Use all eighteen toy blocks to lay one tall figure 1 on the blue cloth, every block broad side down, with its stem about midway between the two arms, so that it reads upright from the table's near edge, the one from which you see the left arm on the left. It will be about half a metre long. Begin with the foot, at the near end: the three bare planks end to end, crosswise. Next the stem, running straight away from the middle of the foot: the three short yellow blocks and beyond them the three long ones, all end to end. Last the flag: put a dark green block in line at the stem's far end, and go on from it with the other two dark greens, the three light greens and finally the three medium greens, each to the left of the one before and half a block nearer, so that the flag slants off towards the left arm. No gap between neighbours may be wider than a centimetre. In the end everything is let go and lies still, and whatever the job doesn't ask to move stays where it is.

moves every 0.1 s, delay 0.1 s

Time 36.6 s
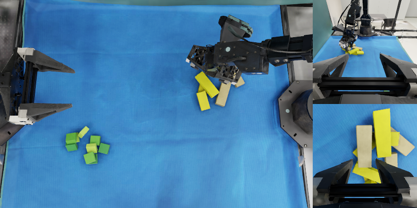C577 R546687320512597520588499453048 L459625287599510500501496400068

hold
hold
R500500500500500500468
R500500500500500500467
R500500500500500500480
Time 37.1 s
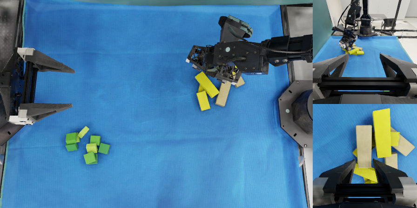C577 R546687320512597520588499453028 L459625287599510500501496400068

R500500500500500500488
R500500500500500500488
R500500500500500500488
R497487498
R493474496
R485470487500492501490
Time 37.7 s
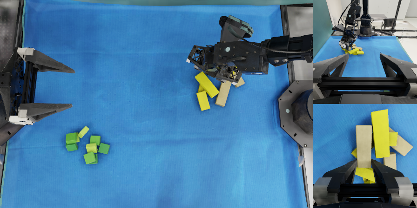C577 R546685320514597519587497451028 L459625287599510500501496400068

R478471477500483502490
R473480468500477502490
R472486465500476502490
R472491464500476502490
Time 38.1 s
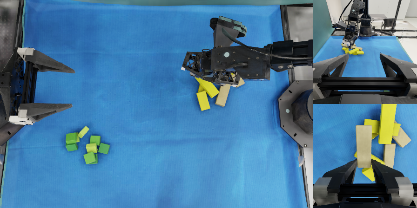C577 R540678312510597521596497472028 L459625287599510500501496400068

R474495464500476502490
R474498464500476501490
R473499464500475501490
R472498464500475502490
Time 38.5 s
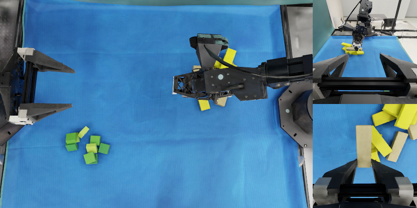C577 R533678300504597523600496501028 L459625287599510500501496400068

R473498463500476502490
R472498463500476502490
R472497463500476502490
R472497462500476502490
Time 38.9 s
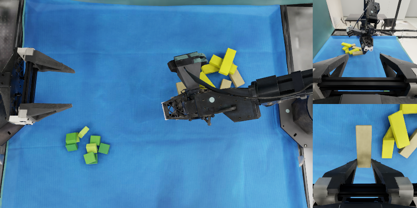C577 R525679290497597523596496529028 L459625287599510500501496400068

R473498462500476501490
R473497462500476502490
R473496462499476502490
R473496461499476502490
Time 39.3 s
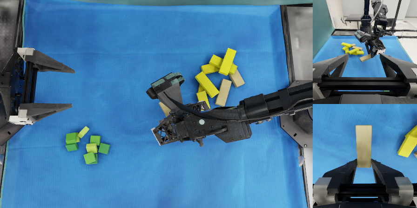C577 R517680278491597521583495556028 L459625287599510500501496400068

R473496461499476502490
R474496460499476502490
R473495460499476502490
R473495460499476502490
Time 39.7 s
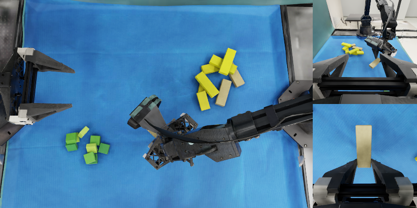C577 R508682267486598517563495577028 L459625287599510500501496400068

R473494460499476502490
R474493459499476502490
R474492459498476503490
R474494458498476503490
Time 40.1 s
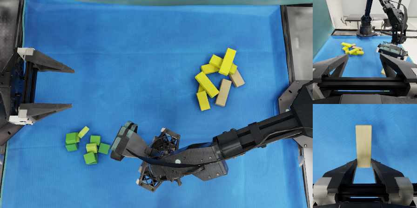C577 R500683256483598512538495592028 L459625287599510500501496400068

R473495459498477503490
R481493471498485503490
R484496475498486502490
R483499477498486502490
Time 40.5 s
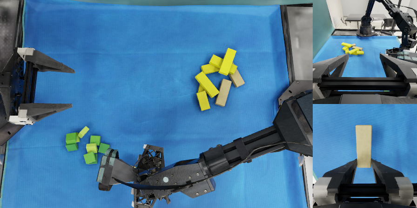C577 R494685247481598508517496598028 L459625287599510500501496400068

R482501478499486503490
R487496481498490503490
R490496485498494503490
R491497489498497503490
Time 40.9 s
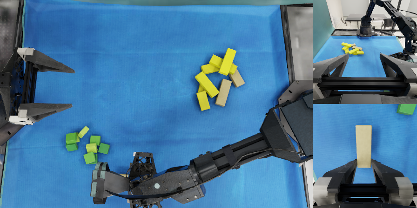C577 R490689243481598505505496600028 L459625287599510500501496400068

R491499491498498503490
R492498491498498503490
R492496491498497504490
R491495491498497504490
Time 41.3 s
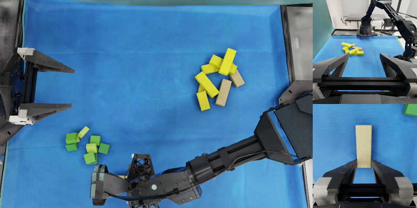C577 R489692242481598505504496600028 L459625287599510500501496400068

R491495491498498503490
R492495491498498503490
R493494492498498503490
R494492493498498503490
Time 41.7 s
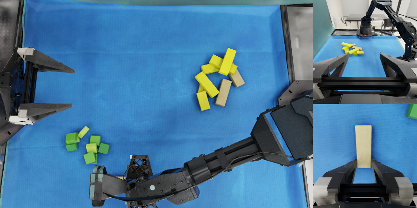C577 R488694242481598505503496600028 L459625287599510500501496400068

R495493493498498503490
R495492493498499503490
R496493493
R496492493498499502490
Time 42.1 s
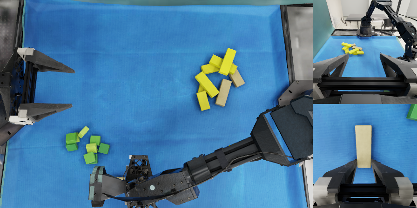C577 R488694241480598504503496600028 L459625287599510500501496400068

R497492494
R497493495
R498494497
R499495499
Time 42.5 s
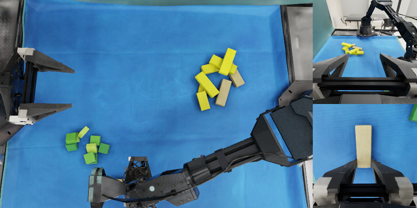C577 R487693240479598503502498600028 L459625287599510500501496400068

R499497500
R499497500
R500498500
R499497500
R499498500
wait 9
R499500499
R499502497
R499502497
R501505498
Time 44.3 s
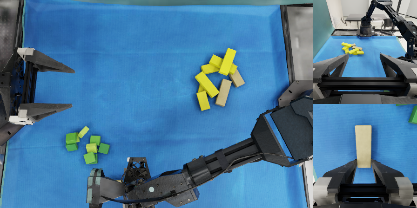C577 R486692239478598502502498600028 L459625287599510500501496400068

R502506499501500499522
R502506499501500499522
R502506499501500499516
R502506499
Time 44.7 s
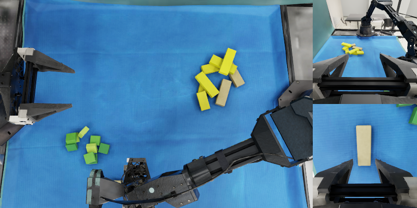C577 R486691239478597503501498600049 L459625287599510500501496400068

R502506500
R502506500
R501505500
R504492501
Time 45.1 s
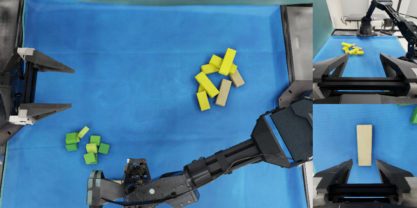C577 R487692239478598503502497600049 L459625287599510500501496400068

R505477502
R512471513500496499500
R517468522500491500500
R521471530500489499500
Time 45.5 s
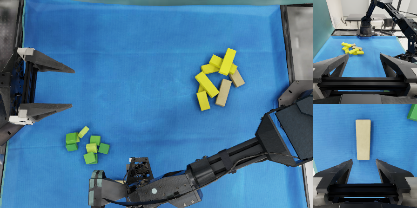C577 R491687241481598503495496600049 L459625287599510500501496400068

R522479537500490499492
R523485540500491499492
R525489539500490499495
R517493527500493499500
